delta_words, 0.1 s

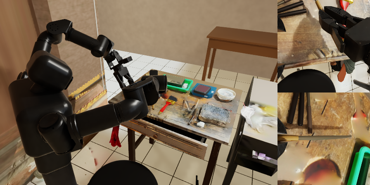R 91 722 1086, 5 75 66, 100 -1 -7, 12. L -58 653 1088, 46 82 -34, -59 0 -81, 50. Camera 765, 0 53 85, 100 0 0

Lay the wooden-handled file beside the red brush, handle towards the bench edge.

R right 8 down 5 away 4 cw 9 close 12 L right 0 tipaway 0 open 1
